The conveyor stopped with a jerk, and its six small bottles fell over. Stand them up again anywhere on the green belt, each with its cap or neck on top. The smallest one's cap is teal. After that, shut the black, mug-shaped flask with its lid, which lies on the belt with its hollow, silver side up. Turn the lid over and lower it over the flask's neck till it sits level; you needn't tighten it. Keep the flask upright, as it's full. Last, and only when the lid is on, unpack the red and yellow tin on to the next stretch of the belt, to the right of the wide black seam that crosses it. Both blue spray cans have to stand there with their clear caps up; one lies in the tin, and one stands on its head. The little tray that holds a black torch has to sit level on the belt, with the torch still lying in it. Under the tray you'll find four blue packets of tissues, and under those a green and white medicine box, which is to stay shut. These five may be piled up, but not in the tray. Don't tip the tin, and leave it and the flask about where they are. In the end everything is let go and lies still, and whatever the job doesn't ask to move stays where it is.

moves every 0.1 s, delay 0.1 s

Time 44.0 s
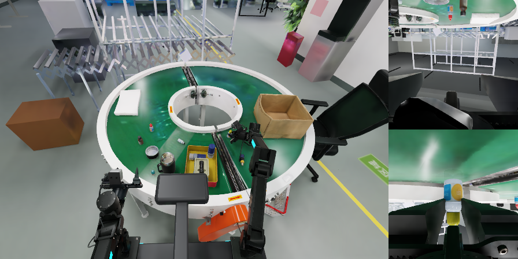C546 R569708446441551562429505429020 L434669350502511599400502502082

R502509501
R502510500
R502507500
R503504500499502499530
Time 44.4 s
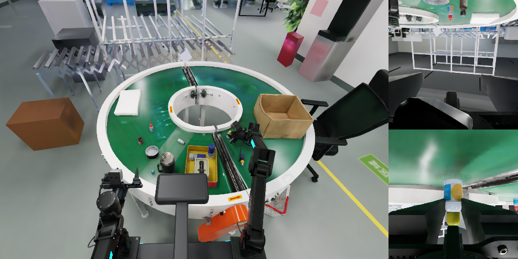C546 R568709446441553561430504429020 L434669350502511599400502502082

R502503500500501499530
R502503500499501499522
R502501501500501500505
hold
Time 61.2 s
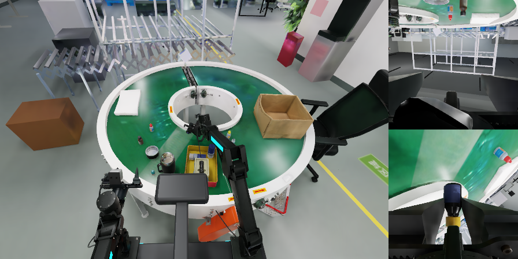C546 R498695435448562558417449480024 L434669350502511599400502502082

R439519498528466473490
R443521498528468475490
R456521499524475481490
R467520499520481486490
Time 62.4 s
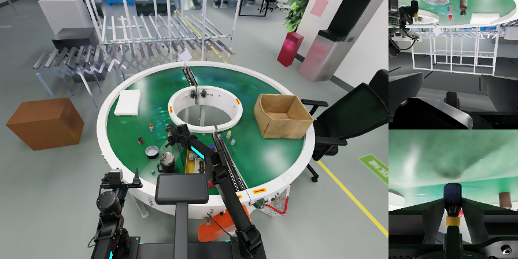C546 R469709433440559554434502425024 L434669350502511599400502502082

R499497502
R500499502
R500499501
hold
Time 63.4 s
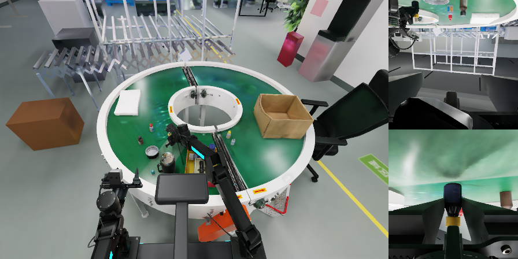C546 R469709434439558555435503424024 L434669350502511599400502502082

R500509499
R500505499
R500503499500500499526
R500502499500500499526
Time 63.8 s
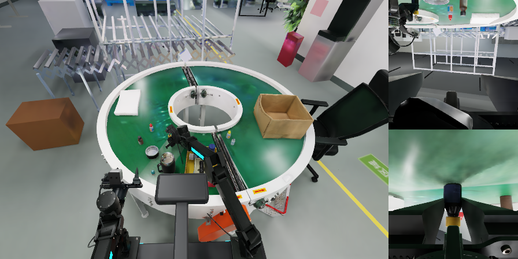C546 R469711434439558555435503424027 L434669350502511599400502502082

R501503499499501499518
R501504498
R501503498
R501502499
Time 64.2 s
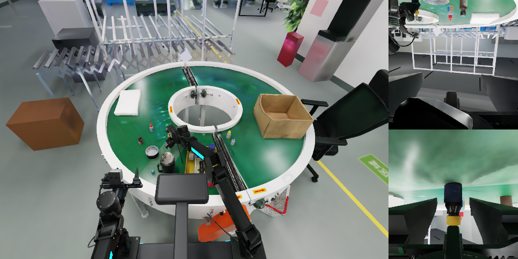C546 R469712434440558555435504424048 L434669350502511599400502502082

hold
hold
hold
hold
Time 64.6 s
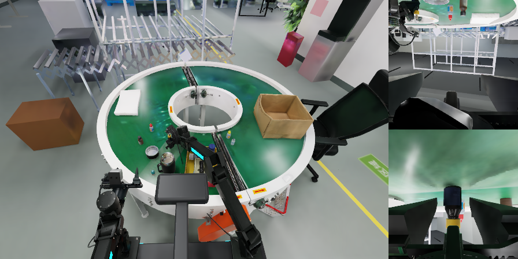C546 R469713434440559554434503425048 L434669350502511599400502502082

hold
R501497498 L500502502498500500500
R503495496 L501503504496501501500
R508491492 L502508511490503503500
R512487488 L504511516485504505500
R521479489498504504510 L505518522481506506500
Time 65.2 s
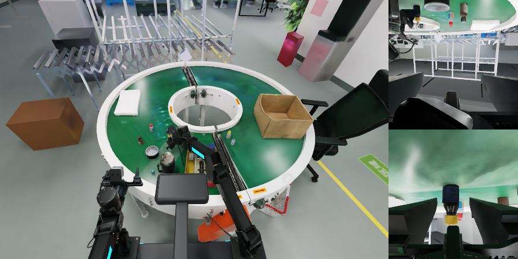C546 R471711431441560554434503425048 L434671352504519598400500503082

R528472491495508508510 L505521526478508506500
R537465484493511509519 L506524530478511506500
R546463476492512507514 L507524532479512506500
R549464467496510503519 L508527535481514505500
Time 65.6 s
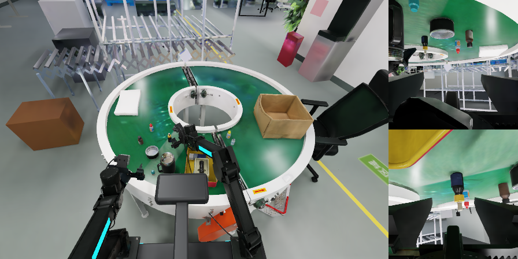C546 R483700425443560556427493432065 L435679362511546588401497514082

R548468460499507499513 L508528537482514504500
R547473456501505497510 L509530540484515503500
R548476455503505496500 L509531542486516502500
R548478454505506496500 L510533543489517501500
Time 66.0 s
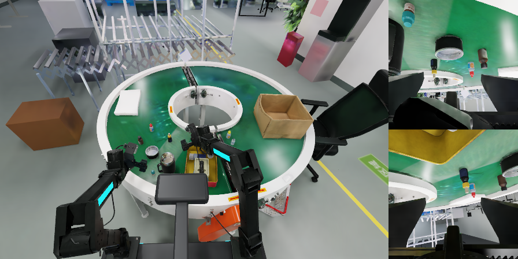C546 R502688409449562560420492440082 L437689377523566572405499531082

R547480454505507497500 L511535542490516500500
R547481453506508499500 L512530536494512500500
R548482452507509500500 L513527529496509499500
R548484451509511501500 L511520518498506499500
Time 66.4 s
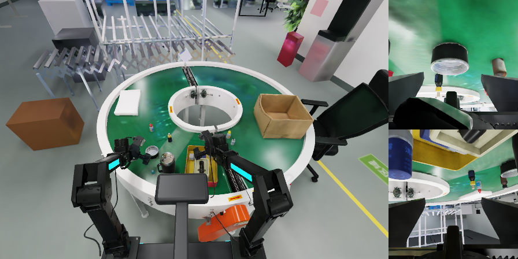C546 R521680391456559568415497448083 L439701392533573560411503546082

R548484451511512501500 L509514512499503499500
R547485454513513502500 L505507506
R546486456515514503500 L504503503
R543487460517515503500 L502502501
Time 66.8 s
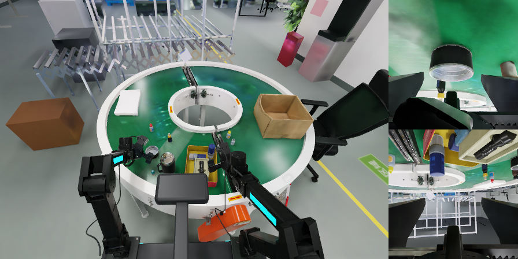C546 R540673372467547582408501461083 L441705396536574557413504549082

R541488462518516503500 L502502501
R539488467519516502500 L501502501
R536490470519516502500 L501503500
R530491477517514501500 L501502500
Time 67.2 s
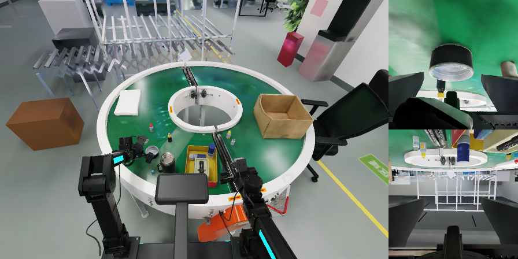C546 R556670358483526595402504481083 L441705396536574557413504549082

R524493482514511501500
R516495488510507501500
R510496492507505501500
R505498496504503500500
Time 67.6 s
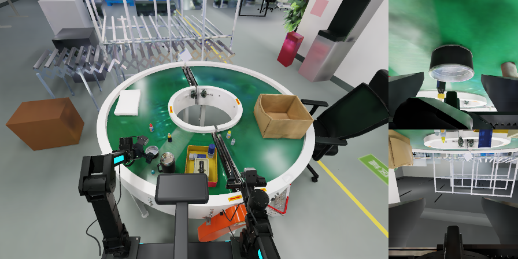C546 R564668352495510599400504495083 L441706396536574557413504549082

R503499498
hold
hold
hold
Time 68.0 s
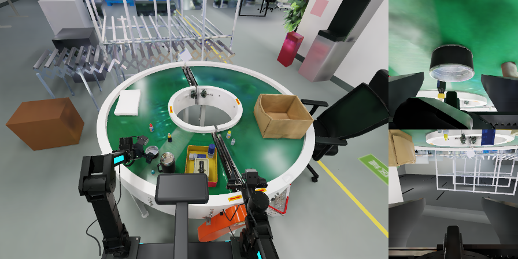C546 R565667351497509600400504496083 L441706396536574557413504549082

L502503502
L504504504
L507510510
L508515515
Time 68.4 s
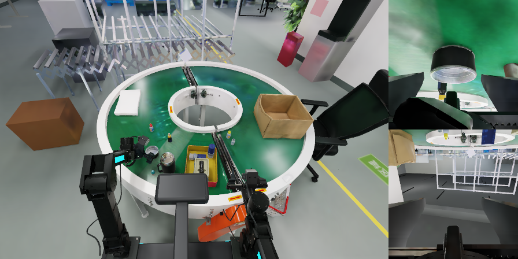C546 R565667351497508600400504497083 L443707397537574557413505550082

L508517516
L506515515
L503509511
L501506508
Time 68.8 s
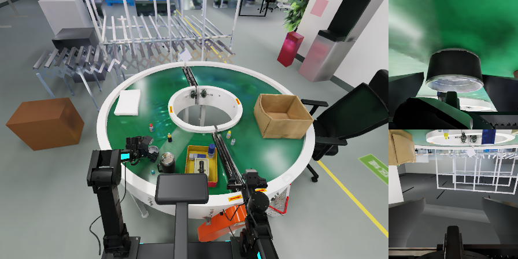C546 R565667351497508600400504497083 L446713402537574556414505550082

L500502504
L499501502
L498500501501500501481
L498500501501500501481
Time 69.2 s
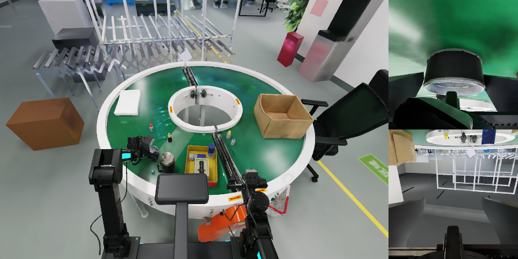C546 R565667351497508600400504497083 L447714404537574557414505550080

L498501501501499501486
L498501501501499501487
L498500500500500501487
R497500503498498500500 L499495500
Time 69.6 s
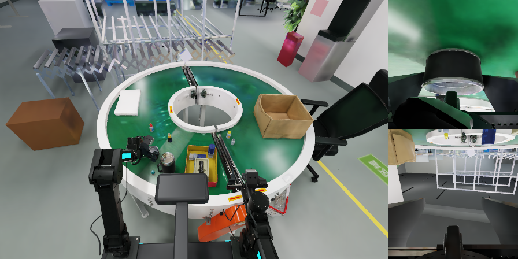C546 R565667351497508600400504497083 L446714404537573557413504550077

R494499505497496500500 L499490499
R485498512493491501500 L501475502499497495490
R477497518491486502500 L503461506499495490490
R469497526488481503500 L517450509495493480490
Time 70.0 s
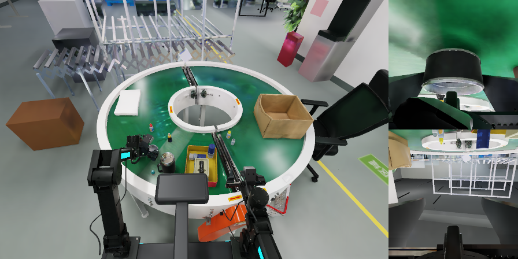C546 R562668354491514599401503490083 L446709404537573557413507548077

R464497530487477504500 L531448510491492472490
R459497535488475505500 L547449508487493467490
R457498537489474506500 L554450507485495465490
R456498539491474507500 L559453505484497467490
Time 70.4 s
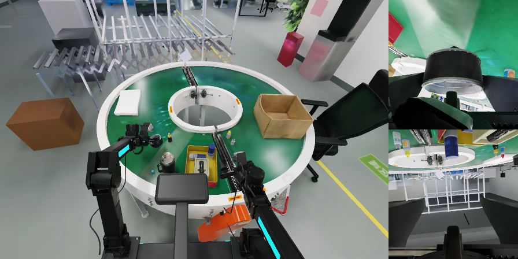C546 R548668367464530588407494464083 L457689410554563556416539537077

R456497540492473508500 L557456504484498470490
R455498542494472509500 L547465502485499476490
R454498542496472510500 L538471501487500480490
R453499542499471511500 L526481500491500487490
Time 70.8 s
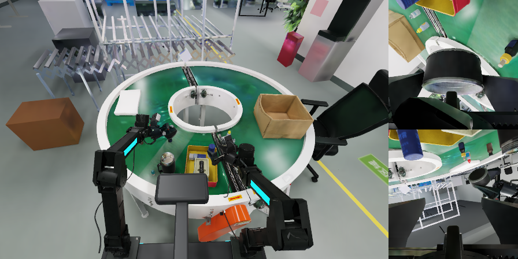C546 R531668383434534567425480437083 L478673413572549548434571526077

R453499542501471511500 L517487500494500491490
R452498541505470510500 L509493500497500495490
R452499540507470510500 L504496500
R455501535510473509500 L502497500
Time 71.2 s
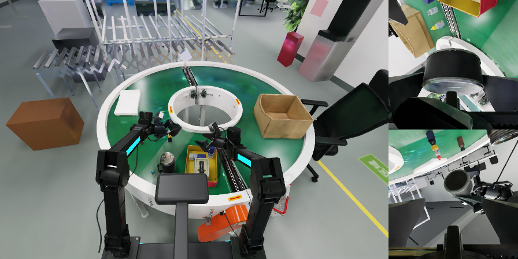C546 R511669401411522540455474415083 L483669413577545545442579520077

R457502531511476508500 L502496500
R461502523510482505500 L502496500
R464503516507488504500 L502497500
R474505508503494502500 L501498500
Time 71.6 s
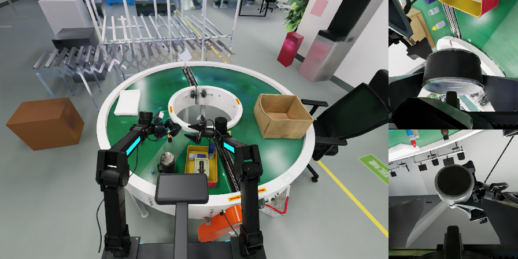C546 R494668413402510517482484403083 L483669413577545545442579520077

R482506504500497501500
R493505502
R498505502
R500506502
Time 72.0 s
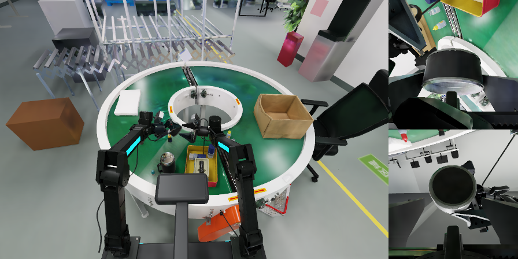C546 R487668414401508513486487402083 L484669413577544545443579521077

R501506502
R501506502
R501506502
R501505502
R501503501
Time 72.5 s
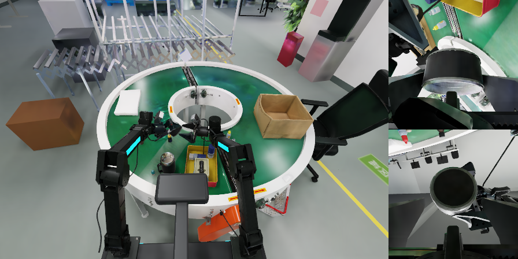C546 R487669414401508513486486402083 L484669413577544545443579521077

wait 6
R495501499
R490501499
R480501501
R474501503501500501500
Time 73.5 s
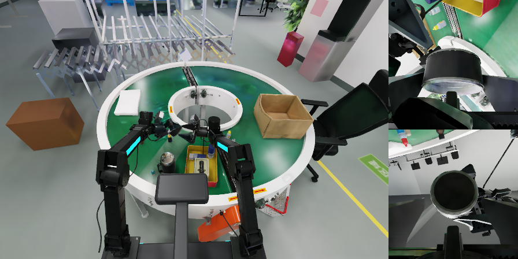C546 R486670414401508513486484402083 L484669413577544545443579521077

R478500503
R485500503
R494498503
R498499501
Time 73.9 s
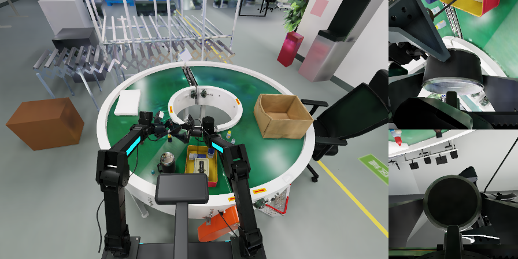C546 R479670415401508512487484402083 L484669413577544545443579521077

R499500501500501500480
R499499501501501500480
R499500500501500500486
R499500500500500500486
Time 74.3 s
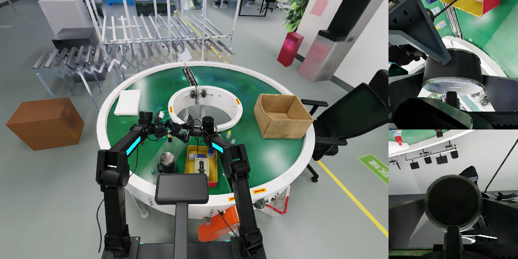C546 R478670415401508512486484402079 L484669413578544545443579521077

R499500500500500500486
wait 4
L500500500500500500514
L500500500500500500507
L500500500500500500505
hold
